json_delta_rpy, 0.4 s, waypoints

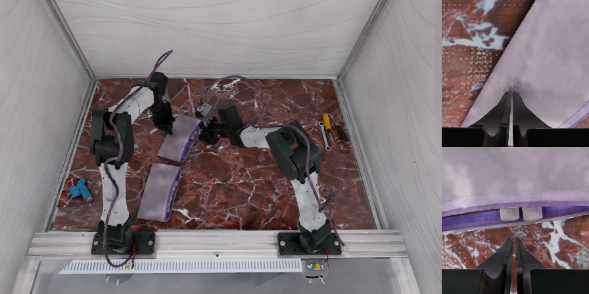R 405 67 31, 34 79 -51, 89 -45 -11, 3. L 431 190 35, 17 -15 -97, 18 -97 18, 0. Camera -174 -3 941, 50 -1 -86, 0 -100 1

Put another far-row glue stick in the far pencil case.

{"right": {"position": {"x": -10.8, "y": -48.9, "z": 35.2}, "rotation": {"roll": -6.4, "pitch": 17.0, "yaw": -17.3}, "grip": 0.02}, "left": {"position": {"x": -0.7, "y": 0.7, "z": -6.0}, "rotation": {"roll": 0.0, "pitch": 0.7, "yaw": 0.4}}}
